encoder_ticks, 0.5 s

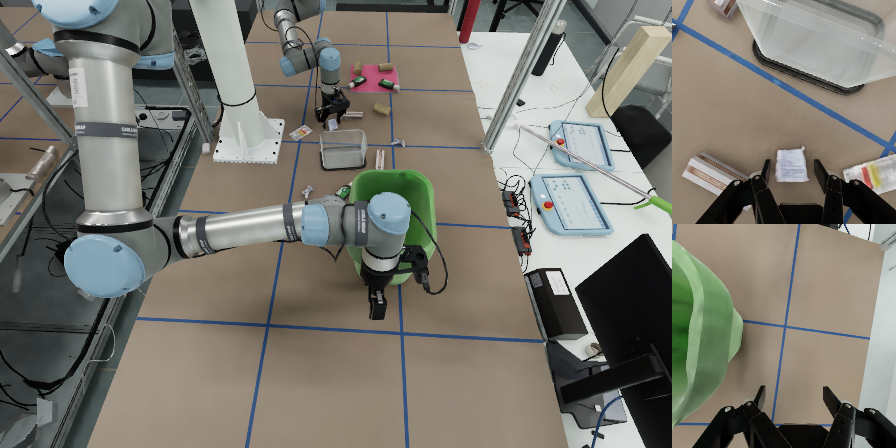R joints 87 -90 100 -100 126 -3, 486 -801 229, -4 -14 -99, 12 -98 13, 88. L joints -21 -125 -96 -93 -105 -14, 333 95 20, 0 0 -100, -87 -49 0, 68. Camera 425 -1125 1021, -4 57 -82, 100 5 -1
3034,1028,3189,911,3484,2008,88,1804,625,953,992,858,1884,68

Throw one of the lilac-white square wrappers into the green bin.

3034,1028,3189,911,3484,2008,88,1807,625,966,978,860,1881,64
